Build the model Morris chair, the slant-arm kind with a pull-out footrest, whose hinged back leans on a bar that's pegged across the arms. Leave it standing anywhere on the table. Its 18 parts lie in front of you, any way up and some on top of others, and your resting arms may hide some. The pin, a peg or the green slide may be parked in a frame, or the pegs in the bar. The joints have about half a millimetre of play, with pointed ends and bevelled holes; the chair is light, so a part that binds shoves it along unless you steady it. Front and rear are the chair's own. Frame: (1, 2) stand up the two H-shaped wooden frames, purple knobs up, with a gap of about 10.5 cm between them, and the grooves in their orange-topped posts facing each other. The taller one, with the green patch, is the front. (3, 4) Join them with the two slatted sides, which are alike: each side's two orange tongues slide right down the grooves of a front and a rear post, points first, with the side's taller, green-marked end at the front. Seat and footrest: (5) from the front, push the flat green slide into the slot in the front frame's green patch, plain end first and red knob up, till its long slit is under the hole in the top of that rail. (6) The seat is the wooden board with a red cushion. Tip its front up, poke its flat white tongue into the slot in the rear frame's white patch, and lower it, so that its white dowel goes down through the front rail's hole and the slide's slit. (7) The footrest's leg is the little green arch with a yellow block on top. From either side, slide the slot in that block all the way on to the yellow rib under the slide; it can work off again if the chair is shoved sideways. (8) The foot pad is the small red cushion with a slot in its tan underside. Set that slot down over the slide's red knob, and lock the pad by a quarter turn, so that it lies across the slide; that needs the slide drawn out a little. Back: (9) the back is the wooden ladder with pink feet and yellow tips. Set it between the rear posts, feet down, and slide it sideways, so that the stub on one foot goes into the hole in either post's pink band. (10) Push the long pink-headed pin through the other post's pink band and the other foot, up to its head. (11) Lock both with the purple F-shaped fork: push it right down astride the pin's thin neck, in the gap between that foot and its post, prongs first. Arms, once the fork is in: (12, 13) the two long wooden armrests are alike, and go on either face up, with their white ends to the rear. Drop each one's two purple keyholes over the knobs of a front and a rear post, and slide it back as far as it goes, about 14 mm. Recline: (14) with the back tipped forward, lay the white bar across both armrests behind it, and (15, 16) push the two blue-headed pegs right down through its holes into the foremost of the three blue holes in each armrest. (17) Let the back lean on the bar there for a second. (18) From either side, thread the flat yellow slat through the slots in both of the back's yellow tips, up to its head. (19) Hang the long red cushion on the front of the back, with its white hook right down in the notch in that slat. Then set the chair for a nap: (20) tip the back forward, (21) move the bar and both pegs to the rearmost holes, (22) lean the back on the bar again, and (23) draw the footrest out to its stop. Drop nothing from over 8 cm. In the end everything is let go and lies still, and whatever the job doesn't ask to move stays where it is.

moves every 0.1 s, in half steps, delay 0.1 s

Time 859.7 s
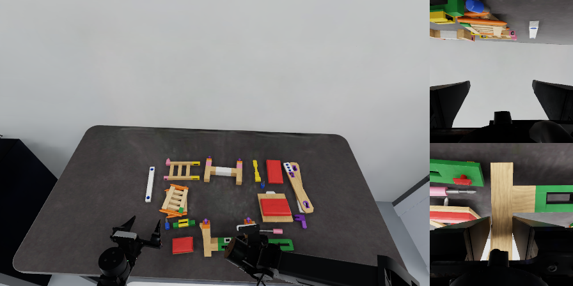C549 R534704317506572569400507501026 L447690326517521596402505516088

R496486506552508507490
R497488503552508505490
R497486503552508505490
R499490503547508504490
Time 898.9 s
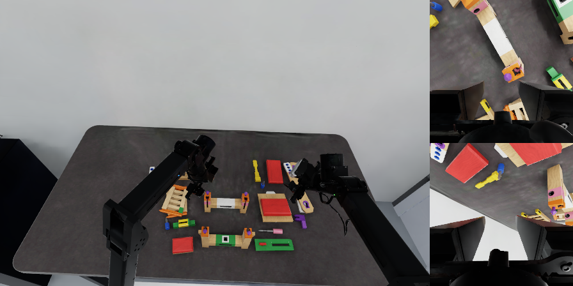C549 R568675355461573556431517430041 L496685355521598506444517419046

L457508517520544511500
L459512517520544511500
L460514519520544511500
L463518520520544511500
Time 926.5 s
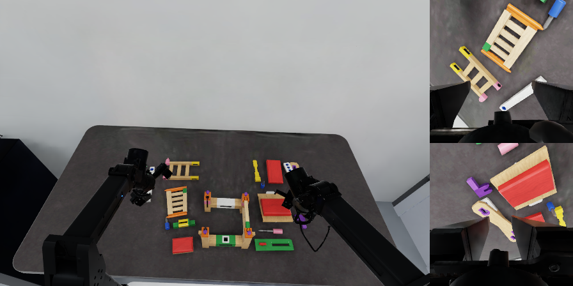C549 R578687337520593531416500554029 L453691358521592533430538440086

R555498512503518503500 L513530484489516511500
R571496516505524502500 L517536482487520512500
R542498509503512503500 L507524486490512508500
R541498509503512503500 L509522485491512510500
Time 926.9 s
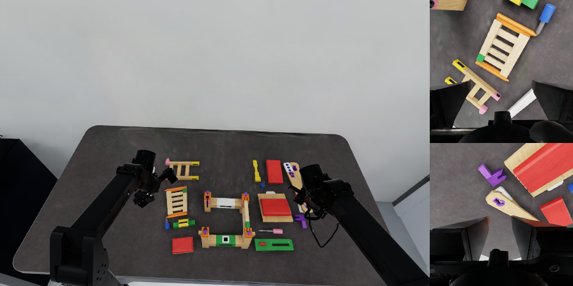C549 R589687339524592530424499565029 L456696356519595526422530446086

R555496512503518503500 L513526484489516511500
R571496516505524502500 L516536481486520512500
R541498511503514503500 L507524486490512508500
R509498507 L513528484490518513500
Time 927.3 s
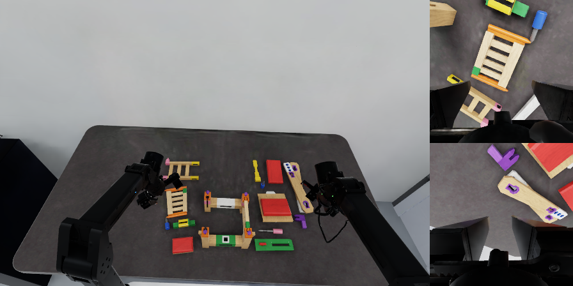C549 R600687341527592528433497574029 L459700355515597519415522453086

R494498502 L520538479485524517500
R494500500 L514532481487518512500
R496500500 L511528480487516512500
R496500500 L510530483488518513500
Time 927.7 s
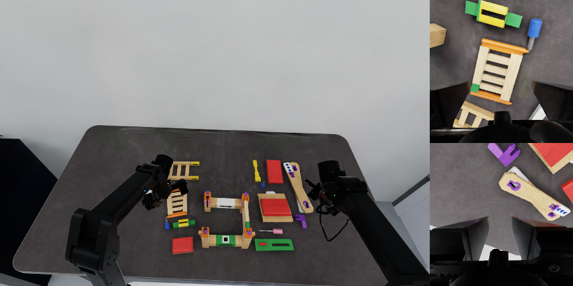C549 R601686341527592528434497575029 L462706352509599512408513462086

R496500500 L513534479486518514500
R496500500 L508520484490512508500
L502516488492508507500
L504516490492508507500
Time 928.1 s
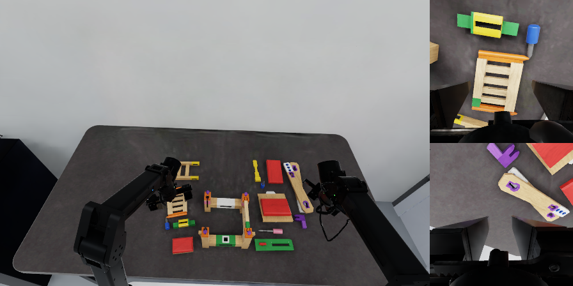C549 R601686341526592528433496574029 L465710351504600507404506471086

L505518487492510507500
L505516487492508507500
L504516488492508507500
L503516486492508506500
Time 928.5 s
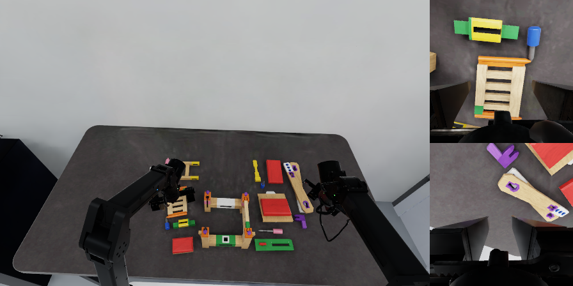C549 R600686341526592528433496574029 L467713350500600504403501477086

L501516487492508506500
L500510489493504505500
L499506492
L497502493
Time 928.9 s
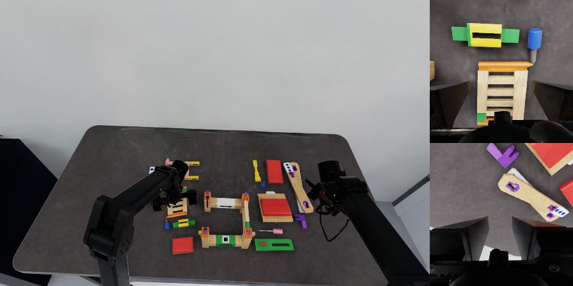C549 R600686341526592528433496574029 L468715349498600502402499481086

L497504493
L497504493
L497504493
L497504493
L497504493
L498502494
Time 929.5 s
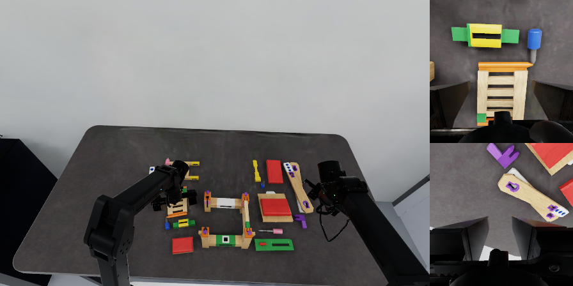C549 R600686341526592528433496574029 L468715349498600501402498481086

L498502496
hold
hold
L497516499
L496530502500498500500
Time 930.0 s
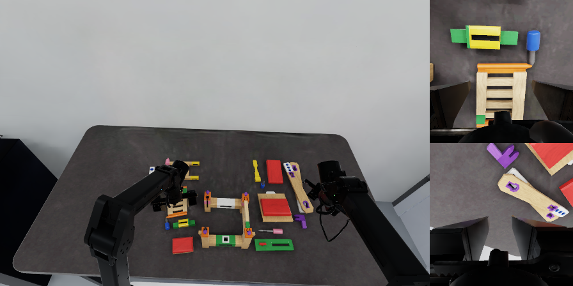C549 R600686341526592528433496574029 L468715348497600500402498481086

L496534500
L496528502
L498516501
L498508501
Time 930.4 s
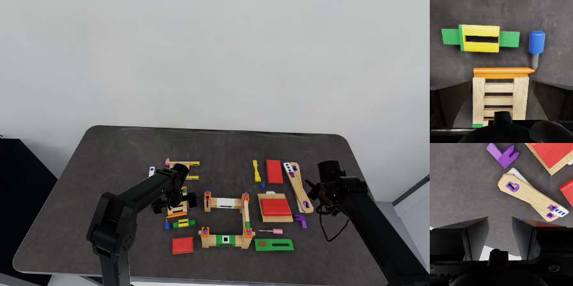C549 R600686341526592528433496574029 L468720348497600500402497481086

L497504499500498500460
L497504499500498500460
L497504499500500500460
L497502499500500500460
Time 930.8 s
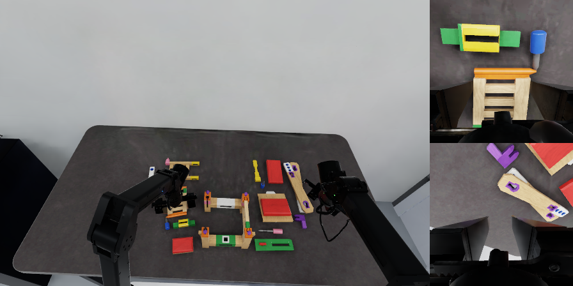C549 R600686341526592528433496574029 L468720349497600500402498481078

L497504499500500500460
R488478503497508514500 L502470495504500500490
R476458504496518528500 L508436493506502500490
R470458501493522531500 L521420487517504499490
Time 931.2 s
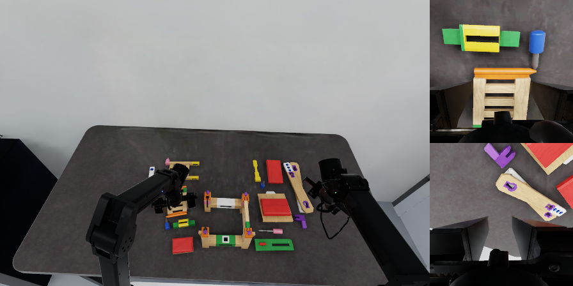C549 R599683342522593528435493576029 L468717348497600502402498482078

R472472494491520530500 L529426486525504498490
R476480495489518526500 L528438484526504500490
R474474495491520530500 L535444486530506499490
R471470497489522532500 L538444487534504499490
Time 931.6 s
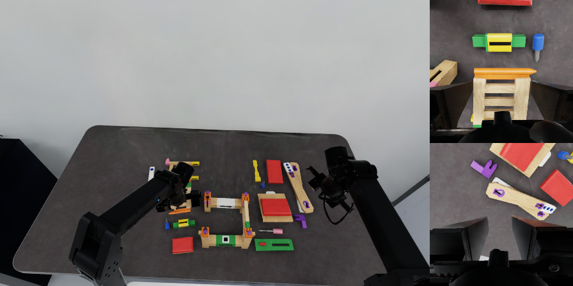C549 R595676343508597523446484583029 L474703345499599517401501486078

R479478496493516525500 L530458494528502499490
R476480495491518525500 L533460495530502499490
R471472499489522532500 L540456492536504498490
R478482498490516523500 L532464498529504497490
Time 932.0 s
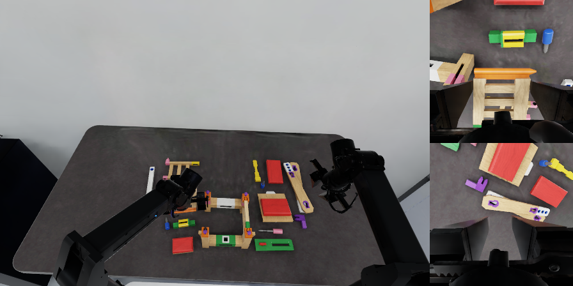C549 R590671344493598520459479589029 L480694342500594535401503490078

R477482496491516525500 L538464502531504496490
R471474499489520531500 L543460500537502500490
R466466501489526537500 L562450498544506497490
R464470497488526539500 L564450504545506494490
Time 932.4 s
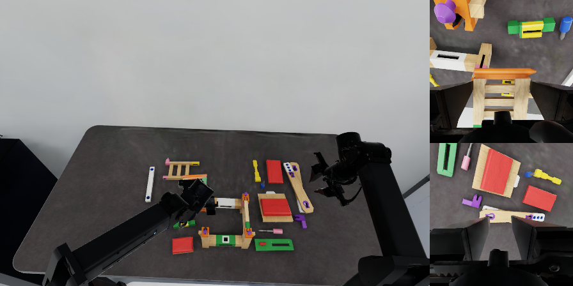C549 R586665345478596518474476593029 L490687339503585553400505497078

R465470499487526538500 L562454509545504494490
R466470501487526538500 L565454512545504494490
R476484499491518525500 L541466511533502495490
R478484498491516525500 L542470513531502496490
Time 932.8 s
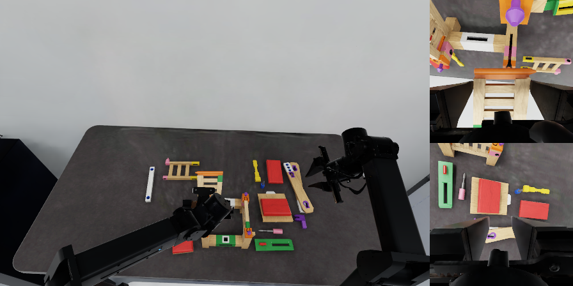C549 R580659346460590519493477597029 L502680338508568573400508504078

R475480502491518530500 L555466514535504496490
R478482500491516525500 L548470513529504497490
R477484501491516525500 L551470514529504497490
R475480502490518528500 L558468520534504499490
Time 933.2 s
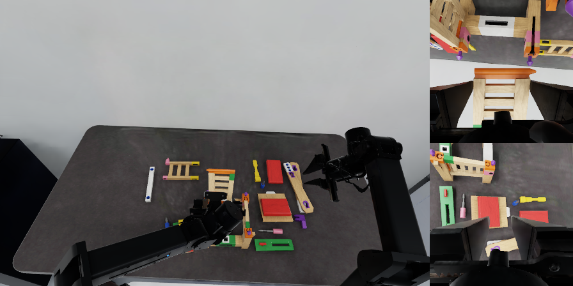C549 R576656346448583520506480598029 L511676339512555583401508509078

R477482503493516525500 L554468517531504496490
R477484503493518525500 L557464518530504494490
R476486504492520527500 L561462523534504495490
R478486505492516527500 L560466519531504496490
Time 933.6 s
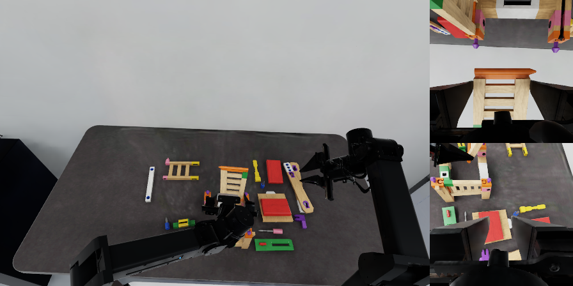C549 R572653347439575523519486597029 L522673341515539591401506513078

R486492503494510518500 L560462521530504494490
R494498500497504508500 L566458523532506493490
L563464522530506494490
L563464522533506495490
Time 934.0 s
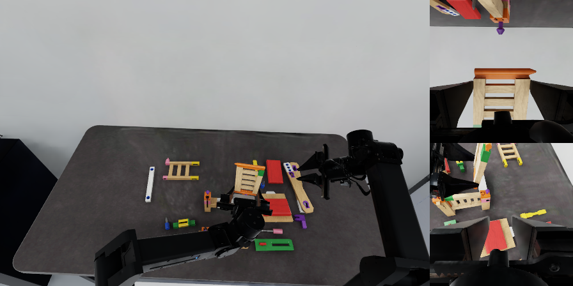C549 R570652348434570525525489596029 L534669345519522596402504518078

L565462521533506495490
L564464519531506496490
L539470512520504496490
L532474511516506496490
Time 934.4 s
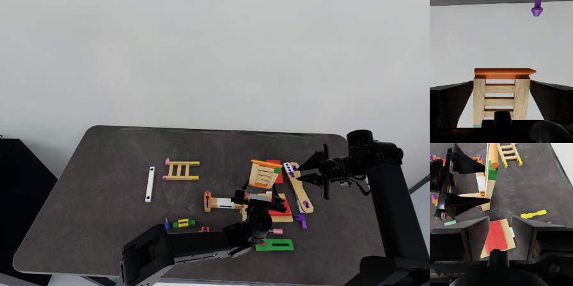C549 R570652348433570525526489596029 L545666348522505597402501522078

L534476510516506496490
L534482510516504496490
L527486508514504498490
L522484506512504497490
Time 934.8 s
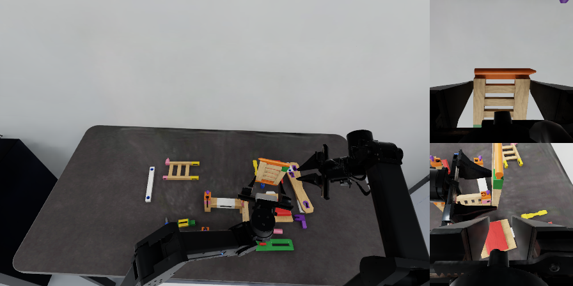C549 R570652347433570525526490596029 L551663350523497597403500523078

L519484505510504498490
L519486505507504497490
L519490505507506497490
L518490506508506499490
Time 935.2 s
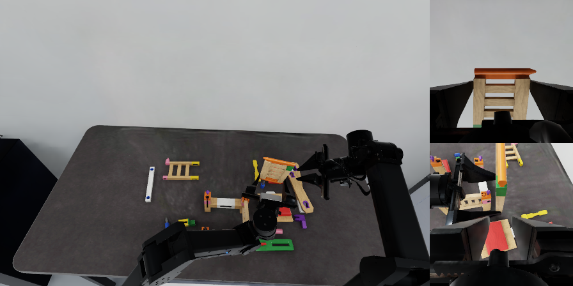C549 R570652347433570525526490596029 L554662351524492597403500524078

L515490505508504499490
L510490503506502498490
L504492500
L503494501
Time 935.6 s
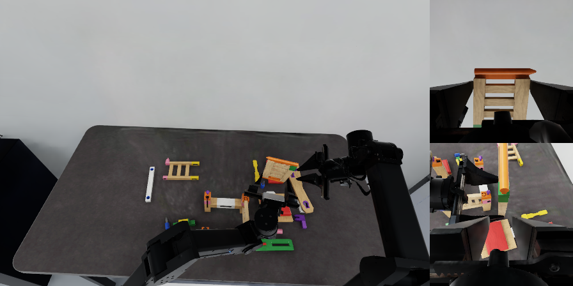C549 R570652347433570525526490596029 L556662351525490596403499525078

L503494501
L502494499
L502494499
L503494501
L503494501
L502494499
L503494501
L504494500
L502494499
L502496499
L502496499
L502496499
L502496499
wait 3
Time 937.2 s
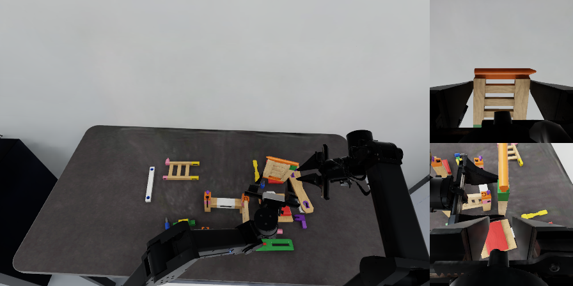C549 R570652347433570525526490596029 L556661351525489596403499525078

hold
hold
hold
R489512505497500499500
R479526511
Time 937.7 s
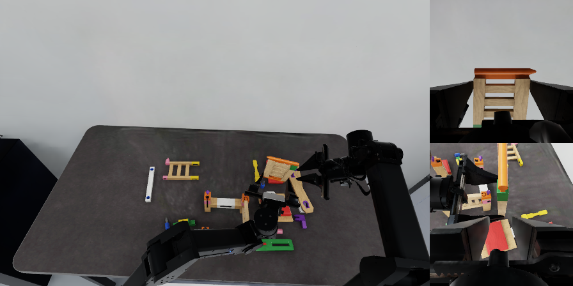C549 R570652347433570525526491596029 L556661351526488596403500526078

R476532514497500497500
R475528517
R478524515
R482522514
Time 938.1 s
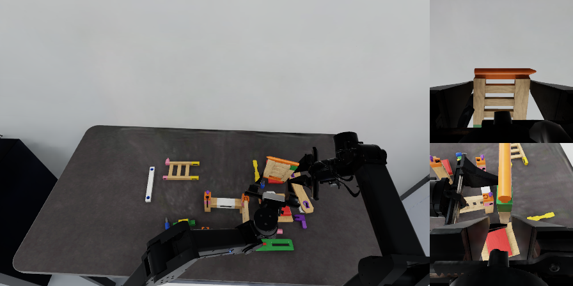C549 R564658349433571521524494597029 L556661351526488596403499526078

R491510510
R500502506
R504498505502502499471
R503498503502502499471
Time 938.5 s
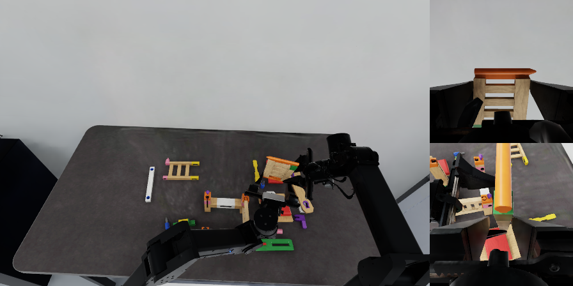C549 R562660350433571522525493597022 L556661351526488596403499526078

R503498501502500499485
R502500499500500500489
R501500497500500500489
R501498497500500500489
L501500502500500500514
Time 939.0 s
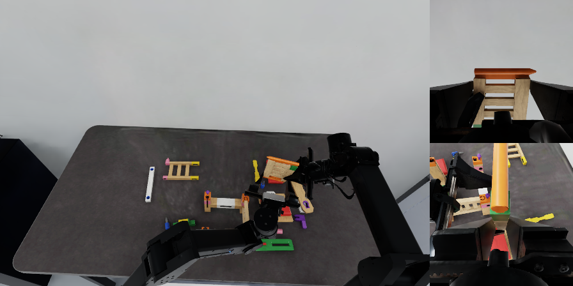C549 R562660351433571523525493596012 L556661351526488596403499526078

L501500502500500500510
L500500500500500500508
L502500499
hold
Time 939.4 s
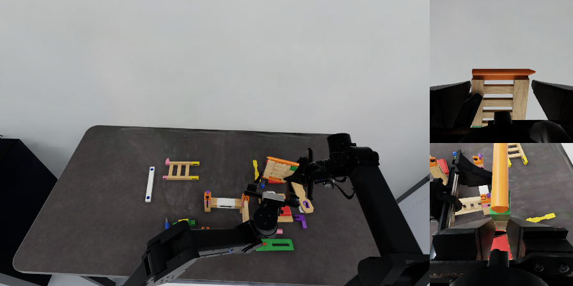C549 R562660350433571522525493597012 L556661351526488596403499526086

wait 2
L492504475
L484508450499498498500
L460496445
R498500501 L445484449501498497500
L439476462
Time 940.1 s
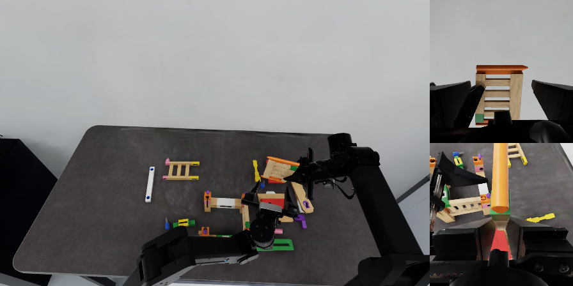C549 R562660350433571523525493596012 L552662343526489596404499526086

R498498501501500502490 L433484480498498501500
L429490490494496502500
L428492497493496503500
R484496498505492496490 L425498502485490506500
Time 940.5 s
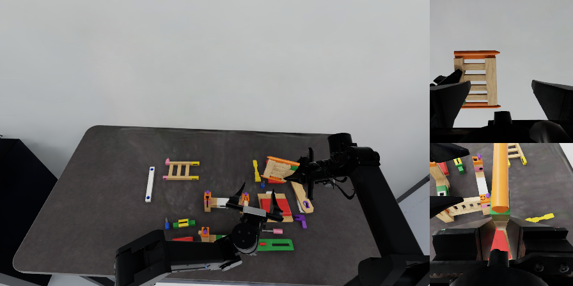C549 R563660350433571523525492596012 L539659339525490596403498525086

R472492496510484487490 L424502503480486508500
R470492495512482482490 L424504505476484510500
R472500494511482480490 L422508506476486510500
R476506495511484478490 L421510507477486512500
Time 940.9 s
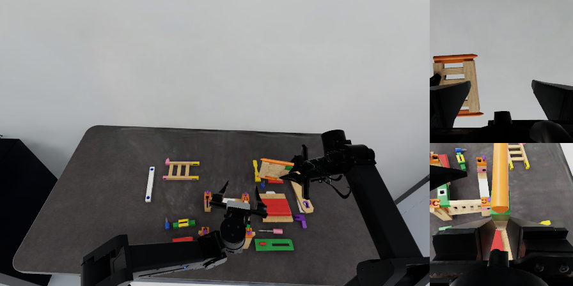C549 R557657350436574522516485598012 L525657340518502598402496518086

R474506495512484478490 L419510507479484511500
R484504498507488486490 L446510505485490506500
R484504498507488486490 L445510503485490506500
R480506498510486481490 L433508506483490507500
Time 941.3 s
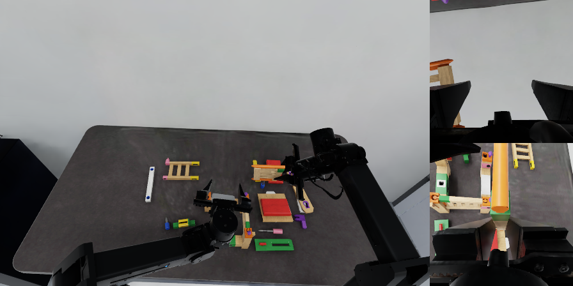C549 R553657349442579522506477597012 L513657342510514598401492512086

R474508495512484478490 L419504507481486508500
R484506498509488485490 L448504504487492505500
R486506502509488485490 L450504503487492505500
R481506501512486482490 L438500506484492504500
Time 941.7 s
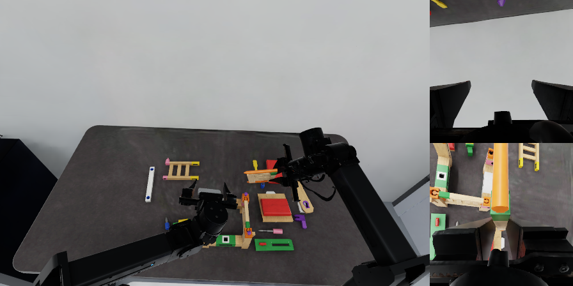C549 R549658348448583522495472596012 L501659344503524597401488506086

R473508498513482479490 L419496509483488505500
R483506501509488485490 L450498503488492503500
R486506503509490485490 L450500503488492503500
R482508503511488480490 L438500508486492503500
